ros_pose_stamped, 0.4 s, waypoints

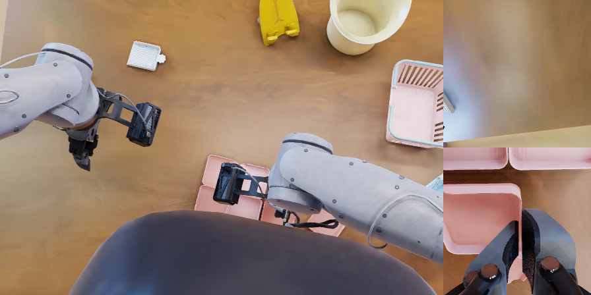R 334 -64 41, 0 0 -100, 100 0 0, 1. L 361 293 83, 0 1 -100, -100 0 0, 120. Camera 171 13 1010, 23 6 -97, 24 -97 0
right_pose: {position: {x: 0.3336, y: -0.0641, z: 0.0412}, orientation: {x: 0.708, y: 0.706, z: 0.000, w: 0.000}}
right_gripper: {position: 0.0014}
left_pose: {position: {x: 0.3615, y: 0.2933, z: 0.0828}, orientation: {x: -0.709, y: 0.706, z: 0.004, w: 0.001}}
left_gripper: {position: 0.1201}

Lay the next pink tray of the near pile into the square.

right_pose: {position: {x: 0.3354, y: -0.0690, z: 0.0258}, orientation: {x: 0.707, y: 0.707, z: 0.000, w: 0.000}}
right_gripper: {position: 0.0000}
left_pose: {position: {x: 0.3616, y: 0.2934, z: 0.0828}, orientation: {x: -0.708, y: 0.706, z: 0.003, w: 0.000}}
left_gripper: {position: 0.1202}
